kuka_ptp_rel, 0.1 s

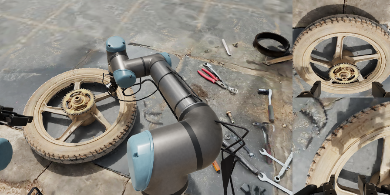R joints 115 -55 68 -111 -88 -24, 628 148 183, 10 9 -99, -76 65 -2, 44. L joints 98 -129 128 -121 -104 21, 331 421 352, 55 -16 -82, 29 96 0, 87. Camera -29 -69 966, 63 7 -78, 12 -99 0

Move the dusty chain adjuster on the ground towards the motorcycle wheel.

R: PTP_REL {A1 -2.02, A2 -0.37, A3 1.31, A4 -0.33, A5 -0.14, A6 -4.51}
R: GRIP(49.6)
